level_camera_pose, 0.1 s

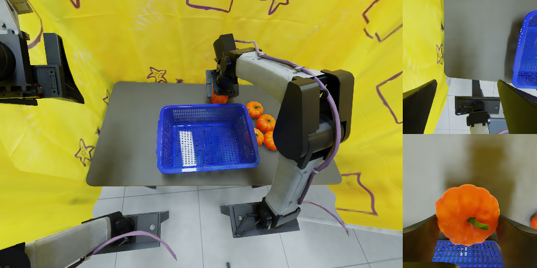R 99 496 417, -5 89 45, 100 2 7, 75. L -286 247 193, -6 86 50, 99 1 10, 87. Camera 564, 4 90 43, 100 -5 0
R525624354495589545600502507075 L428562298494586550599501510087

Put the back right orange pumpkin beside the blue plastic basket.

R525633352497592540600499508034
